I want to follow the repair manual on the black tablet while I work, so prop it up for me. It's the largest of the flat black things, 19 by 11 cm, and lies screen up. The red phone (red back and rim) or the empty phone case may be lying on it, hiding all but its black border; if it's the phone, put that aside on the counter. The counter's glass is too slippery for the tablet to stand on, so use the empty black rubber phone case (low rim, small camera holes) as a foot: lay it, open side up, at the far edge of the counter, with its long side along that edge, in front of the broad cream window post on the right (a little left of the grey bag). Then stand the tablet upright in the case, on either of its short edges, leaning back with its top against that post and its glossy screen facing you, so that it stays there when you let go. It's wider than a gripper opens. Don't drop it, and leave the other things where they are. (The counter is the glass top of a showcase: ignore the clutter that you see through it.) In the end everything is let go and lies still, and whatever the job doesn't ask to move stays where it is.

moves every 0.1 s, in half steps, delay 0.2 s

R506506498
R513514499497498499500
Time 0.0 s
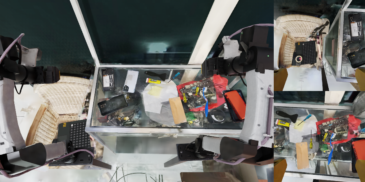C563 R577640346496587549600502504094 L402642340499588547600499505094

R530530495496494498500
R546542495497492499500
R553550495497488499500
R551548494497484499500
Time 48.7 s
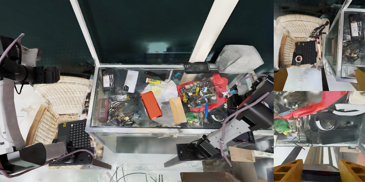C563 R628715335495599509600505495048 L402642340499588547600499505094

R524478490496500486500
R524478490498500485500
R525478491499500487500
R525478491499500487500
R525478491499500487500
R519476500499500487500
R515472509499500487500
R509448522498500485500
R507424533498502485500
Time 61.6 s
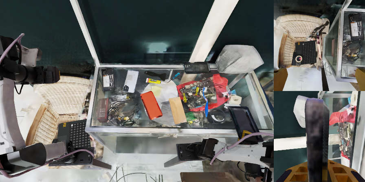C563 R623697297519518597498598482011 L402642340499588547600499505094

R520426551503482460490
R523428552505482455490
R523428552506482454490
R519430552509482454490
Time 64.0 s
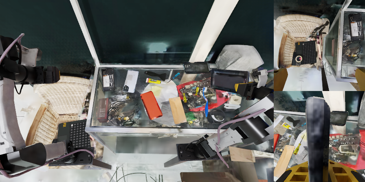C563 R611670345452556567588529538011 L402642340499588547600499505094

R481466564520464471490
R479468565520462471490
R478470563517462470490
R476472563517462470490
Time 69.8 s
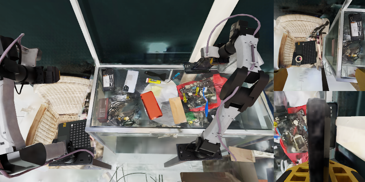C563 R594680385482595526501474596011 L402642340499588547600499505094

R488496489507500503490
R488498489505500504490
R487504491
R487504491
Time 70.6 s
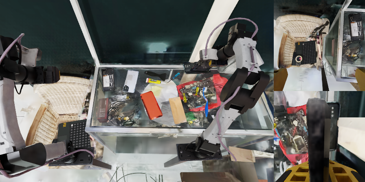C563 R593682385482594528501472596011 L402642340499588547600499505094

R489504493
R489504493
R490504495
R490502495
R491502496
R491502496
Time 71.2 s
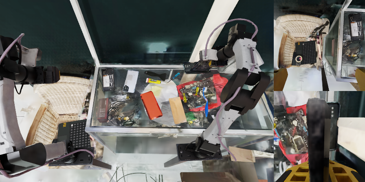C563 R593682384482594529501471596011 L402642340499588547600499505094

R491502496
R491502496
R491502496
R491502496
R491502496
R493502497
R492502498
R496502498499500503505
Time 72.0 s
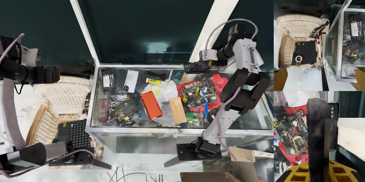C563 R593682384482594529501471596011 L402642340499588547600499505094

R500500500
R500500500499500503514
R498500501499500503506
hold
R511502498
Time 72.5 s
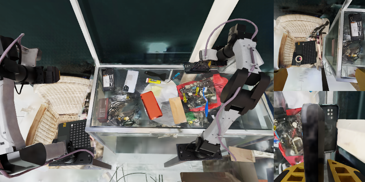C563 R592682384480593529501470595018 L402642340499588547600499505094

R512504497497502495500
R515504498496502493500
R515504498496502493500
R515500505500502493500
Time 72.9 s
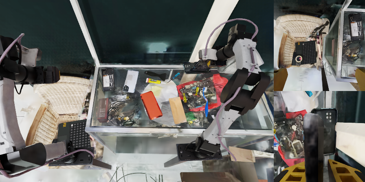C563 R591682385477593530502470595017 L402642340499588547600499505094

R516496514502502492500
R518490529507504493511
R519484545514504491511
R517482558516504492513
R518488559514502491508
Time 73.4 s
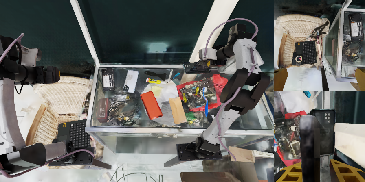C563 R591681386477592532502467594025 L402642340499588547600499505094

R518500543507504493500
R519508538506504491507
R520510535505504492507
R520512535505504492500
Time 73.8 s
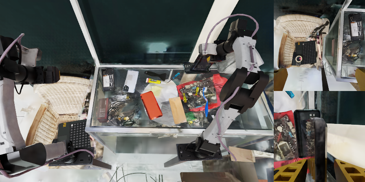C563 R591677393477588541502458591037 L402642340499588547600499505094

R520514532502504492500
R521512529502504492505
R521512529502504492505
R521512529504506491500
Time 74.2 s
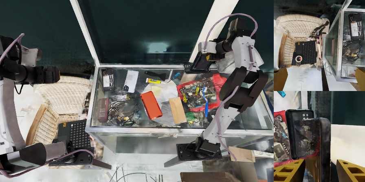C563 R591677397476586544502455589043 L402642340499588547600499505094

R520512525501506490500
R519514519499506491500
R521516518499504491500
R522516517497504492500
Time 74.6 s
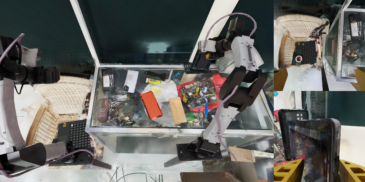C563 R590677400477585548502451587046 L402642340499588547600499505094

R522518512495504492500
R522518512495506492500
R523518509496506490500
R521518508495506492500
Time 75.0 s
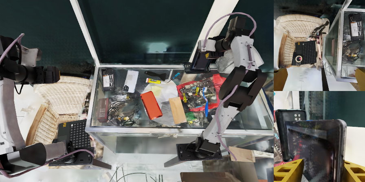C563 R590676401476584549502450587046 L402642340499588547600499505094

R521518508495506492500
R520518506495506492500
R520518506495506492500
R520518506495506492500
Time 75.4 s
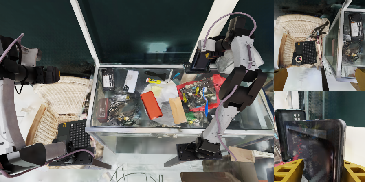C563 R591676401476584549502450587046 L402642340499588547600499505094

R520518506495504492500
R520518506495504492500
R520518506495504492500
R520516506495504492500
R520516506495504492500
R520516506495504492500
R521514503495504492500
R521514503495504492500
R521514503495504492500
R519514504495504492500
R521514503495504492500
R521514503495504492500
R520514502495504492500
R520514502495504492500
R521514503495504492500
R520514502495504492500
R520506502495504492500
R520500502495504492500
R521490503496504490500
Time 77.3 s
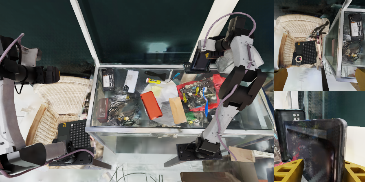C563 R591677402476584549502450587046 L402642340499588547600499505094

R520484506496504490500
R519482504496504490500
R519482504496504490500
R521484503495504492500
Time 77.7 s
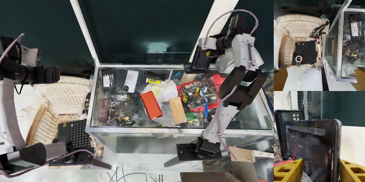C563 R591673402476584549502450587046 L402642340499588547600499505094

R519484504495504492500
R520472502496504490500
R519462497496504490500
R520454476498504489500
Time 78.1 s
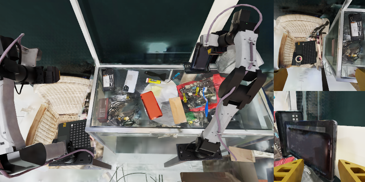C563 R591668401476584548502451587046 L402642340499588547600499505094

R522456456498504489500
R520462438498504489500
R520454431501504490500
R522454437503504489500
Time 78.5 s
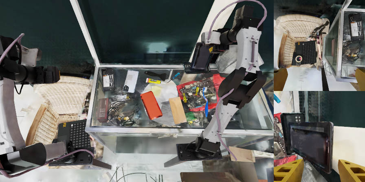C563 R590663398476585546502453588046 L402642340499588547600499505094

R526470448501504490500
R526484455497504492500
R524492459496504493500
R522490463497504492500
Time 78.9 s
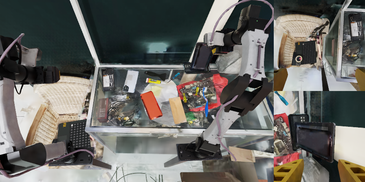C563 R589656391477584548502451587046 L402642340499588547600499505094

R520486464497502492500
R521484466497502492500
R522488472499504491500
R521488473500504493500
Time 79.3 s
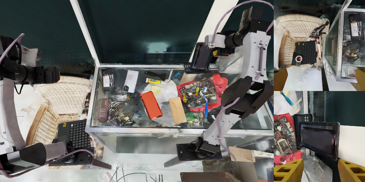C563 R589655387477585547502452588046 L402642340499588547600499505094

R521488470500504493500
R523488476500504493500
R523490481500504493500
R521492484499502491500
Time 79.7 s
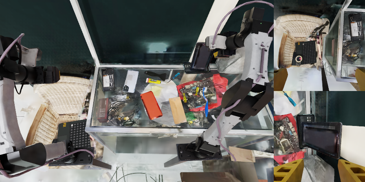C563 R589655385477585547502452588046 L402642340499588547600499505094

R521494484497502492500
R521494484499504491500
R522492486500504493500
R523492488500504493500
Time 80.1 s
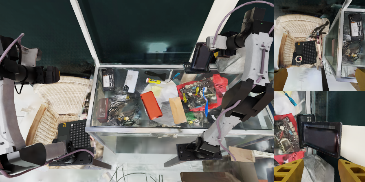C563 R589654384477585547502452588046 L402642340499588547600499505094

R523492488500504493500
R523492488500504493500
R523492488500504493500
R523492488500504493500
R519492488500502493500
R511494491500502493500
R508496495498502494500
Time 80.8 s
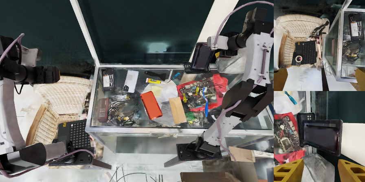C563 R591654383478585548502452588046 L402642340499588547600499505094

R507500496497502495500
R507502496
R507500500
R507500500
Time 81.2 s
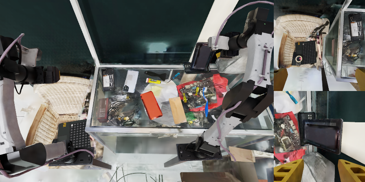C563 R591653382478585547502452588046 L402642340499588547600499505094

R507500500
R507500500
R507500500
R507500500
R506500501
R506500501
R506500501
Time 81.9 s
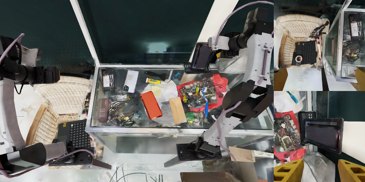C563 R591653382479586547502452588046 L402642340499588547600499505094

R506498501
R506498501
R504498502
R504498502
R504498502
R504498502
R504498502
R504498502
R502498503
R502498503
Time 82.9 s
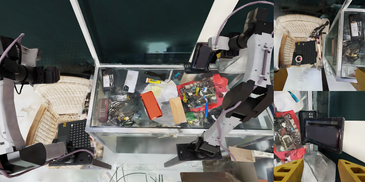C563 R592654382480586547501453588046 L402642340499588547600499505094

hold
hold
hold
hold
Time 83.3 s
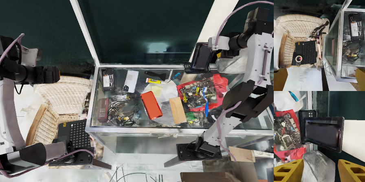C563 R592653382480586547501452588046 L402642340499588547600499505094

done
